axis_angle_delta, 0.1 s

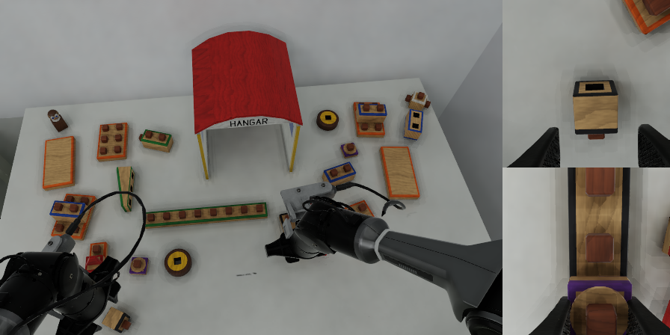R 270 -85 34, 18 2 -98, 12 -99 0, 31. L 185 268 83, -1 0 -100, 87 -50 -1, 44. Camera 31 36 772, 50 -6 -86, -11 -99 0

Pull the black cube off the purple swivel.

right position: 0.1 0.3 1.4; rotation: 0.45 -0.48 0.75 1.1; gripper: 0.0
left position: 0.0 0.0 0.0; gripper: 4.5
